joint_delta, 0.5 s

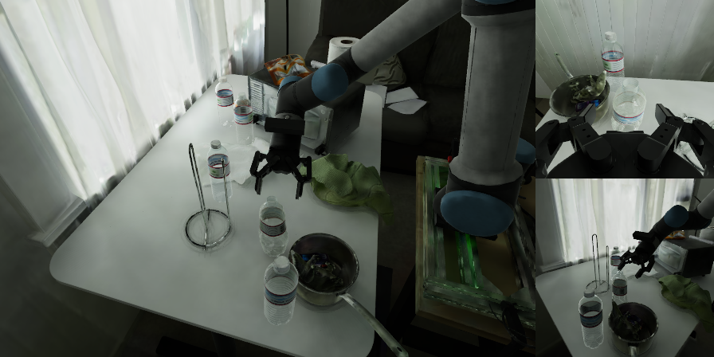R joints -198 -73 120 -98 -40 -136, 448 195 159, -16 85 -50, 98 18 -1, 85. Camera 288 693 682, 26 -69 -67, -94 -35 0

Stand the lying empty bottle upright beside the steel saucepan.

done
